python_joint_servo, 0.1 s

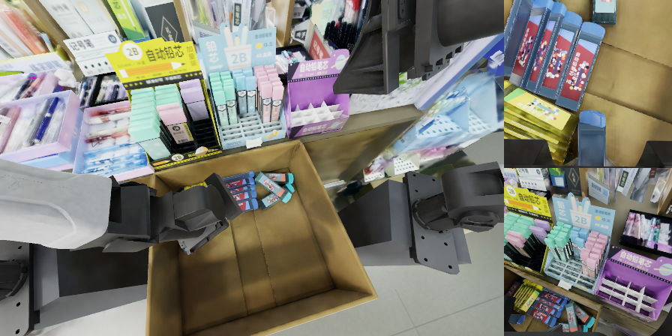R joints -1 55 61 -50 25 26, 159 -198 358, 67 40 -63, 48 -88 -6, 55. L joints -14 114 47 -5 -6 -17, 49 87 44, 15 -30 -94, -90 -43 -1, 27. Camera -42 -28 519, 48 -7 -88, -14 -99 0
right.servo_j([-0.010, 0.967, 1.068, -0.865, 0.441, 0.460])
right.gripper.move(0.055)
left.servo_j([-0.244, 1.988, 0.827, -0.087, -0.106, -0.289])
left.gripper.move(0.027)

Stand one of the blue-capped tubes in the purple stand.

right.servo_j([0.024, 0.885, 0.965, -0.780, 0.345, 0.334])
right.gripper.move(0.057)
left.servo_j([-0.210, 1.771, 0.756, -0.022, -0.047, -0.173])
left.gripper.move(0.017)
